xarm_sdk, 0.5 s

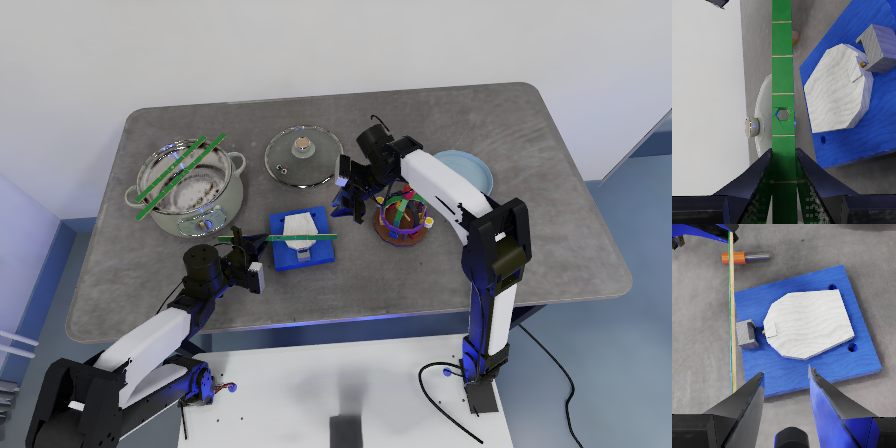R 348 -17 153, -5 66 -75, 98 -10 -15, 26. L 298 151 124, 75 -56 -35, -37 8 -92, 13. Camera -118 -3 891, 50 -2 -87, -7 -100 -2
right.set_servo_cartesian([347.9, -17.3, 153.0, -168.4, -40.2, 76.8])
right.set_gripper_position(253)
left.set_servo_cartesian([298.0, 151.0, 124.0, -110.9, -8.5, -123.5])
left.set_gripper_position(129)

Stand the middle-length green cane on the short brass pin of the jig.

right.set_servo_cartesian([346.9, -17.5, 149.7, -167.4, -39.9, 76.5])
right.set_gripper_position(246)
left.set_servo_cartesian([331.6, 112.7, 130.4, -105.4, -0.1, -129.2])
left.set_gripper_position(0)
